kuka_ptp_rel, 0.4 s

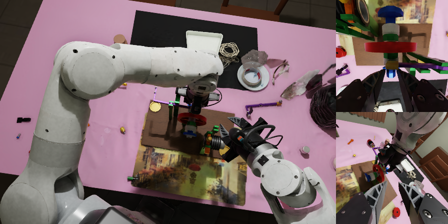R joints 3 -18 2 -128 54 36 22, 404 -60 306, 44 62 -65, 89 -23 39, 27. L joints -28 -78 51 -79 -26 -21 -55, 469 72 164, 0 1 -100, -36 93 1, 27. Camera 152 -5 960, 28 17 -95, 53 -85 0

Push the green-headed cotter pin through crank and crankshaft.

R: GRIP(25.8)
L: PTP_REL {A1 -1.58, A2 0.24, A3 -0.39, A4 -0.37, A5 -1.11, A6 -0.49, A7 -1.27}
L: GRIP(26.4)
